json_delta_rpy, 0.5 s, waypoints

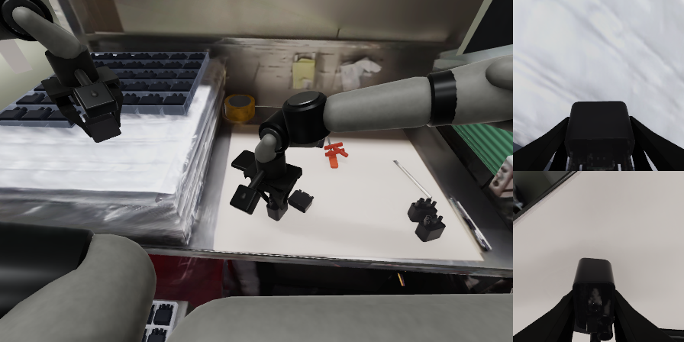R 405 11 61, -10 -15 -98, 58 80 -18, 29. L 460 344 226, -2 2 -100, -64 77 3, 48. Base. Camera 62 59 503, 70 -1 -71, -1 -100 0

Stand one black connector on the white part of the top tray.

{"right": {"position": {"x": 1.6, "y": -1.0, "z": -15.6}, "rotation": {"roll": 0.2, "pitch": -0.2, "yaw": -0.4}, "grip": 0.21}, "left": {"position": {"x": 6.0, "y": 11.9, "z": -21.8}, "rotation": {"roll": -0.4, "pitch": -0.1, "yaw": 0.9}, "grip": 0.42}}
